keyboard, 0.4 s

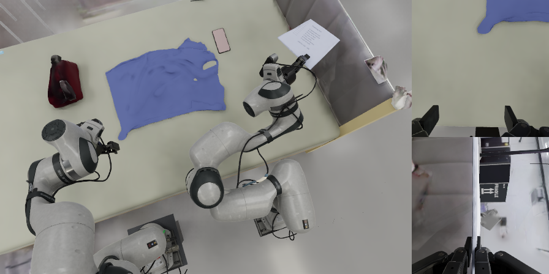R 409 837 569, 72 10 69, 10 -99 4, 9. L -421 972 190, 1 100 -1, 95 0 33, 89. Camera 1226, 0 96 27, 100 0 0

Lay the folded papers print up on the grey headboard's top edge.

R> d51 r11 w25 e5 l1 x9
